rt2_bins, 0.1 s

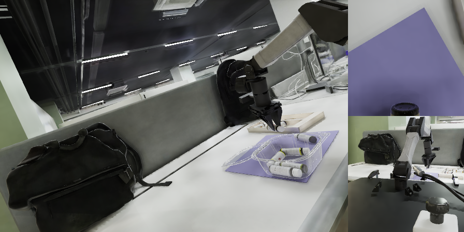R 458 -60 73, 21 -14 -97, -47 -88 3, 19. Camera 70 577 300, 86 -51 -6, -49 -79 -38

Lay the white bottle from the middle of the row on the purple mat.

0 128 128 121 128 129 126 255
